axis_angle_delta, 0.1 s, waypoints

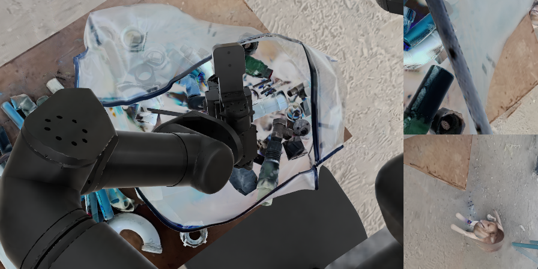R 366 -326 241, 78 24 -58, 28 -96 -2, 105. L 393 -9 71, 57 -27 -78, -43 -90 0, 3. Camera 164 182 970, 17 -11 -98, -54 -84 0

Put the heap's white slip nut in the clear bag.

left position: 0.2 -0.9 -1.2; rotation: 0.28 0.00 -0.96 1.7; gripper: 0.0
